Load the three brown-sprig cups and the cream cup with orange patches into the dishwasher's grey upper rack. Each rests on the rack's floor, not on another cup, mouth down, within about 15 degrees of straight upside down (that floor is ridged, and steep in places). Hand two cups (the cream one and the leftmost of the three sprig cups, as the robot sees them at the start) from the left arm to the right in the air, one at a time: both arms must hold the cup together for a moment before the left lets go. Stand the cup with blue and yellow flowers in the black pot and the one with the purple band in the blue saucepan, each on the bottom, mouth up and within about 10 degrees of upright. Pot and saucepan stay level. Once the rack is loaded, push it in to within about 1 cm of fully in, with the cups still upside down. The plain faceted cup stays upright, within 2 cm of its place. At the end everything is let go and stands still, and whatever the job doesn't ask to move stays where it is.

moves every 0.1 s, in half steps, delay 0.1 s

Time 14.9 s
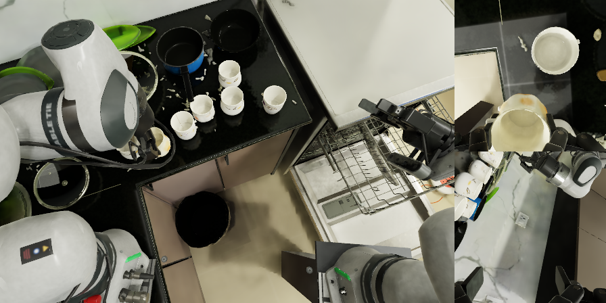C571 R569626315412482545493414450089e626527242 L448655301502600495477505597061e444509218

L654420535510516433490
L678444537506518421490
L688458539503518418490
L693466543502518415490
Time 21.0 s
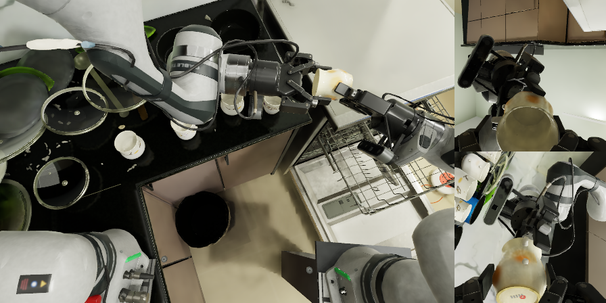C571 R552625323413483546491413451067e621525249 L555623321599500484516501599081e434527286

R530498494500498500490 L462506509
R564512488494496487490 L433508519505504504500
R593524482490492477490 L407510527512510509500
R623546474480486458490 L393514539525522518500
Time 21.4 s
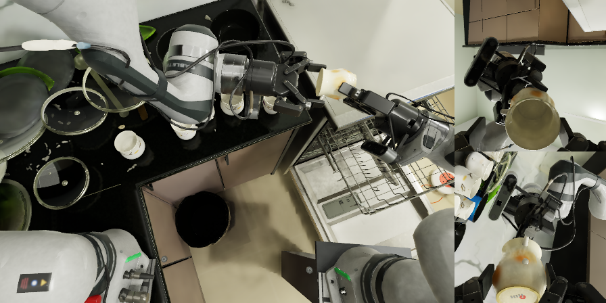C571 R555626323413486547488413452067e620524247 L551624322599501483517500599089e433526285

R640560469473480443490 L391518546536530524500
R646572465465476429490 L405522554547542533500
R644576465461474421490 L422524560554548538500
R640578463460474419490 L435528565560552540500
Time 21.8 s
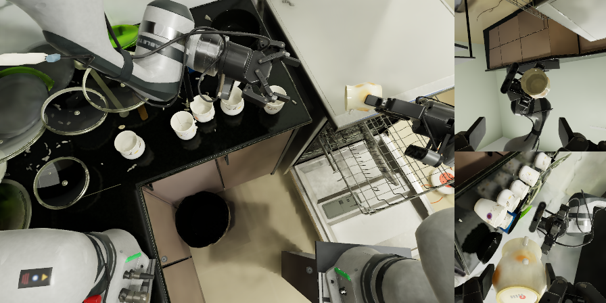C571 R575637320410516541467414461067e614518243 L535626326593517468534485593089e429524283

R637580464458474418490 L442534570563554543500
R637582466458474418490 L445542573565554544500
R636584468458474418490 L446546576567554544500
R638584469460476419490 L444548579567552544500
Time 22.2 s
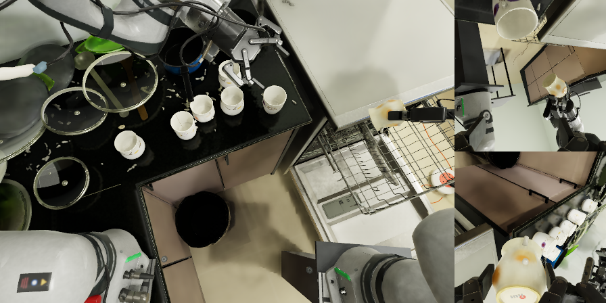C571 R596649315423560523436429470067e604513242 L525629333575547453563469571089e431522281

R640586469459478421490 L442548581567552543500
R642586470461478421490 L439546582565554542500
R643588473461478421490 L435546580565554542500
R641592476463480422490 L435546580566556540500
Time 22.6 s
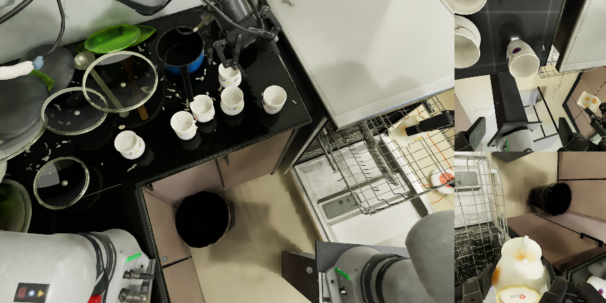C571 R617661309455589501414457473067e601513244 L517633341548576456587468539089e435522279

R638598480464480425490 L434546580566558540500
R617616491471484436490 L434544578566560540500
R600630501480486445490 L432544577564560539500
R566658523494490466490 L433558571556552534500
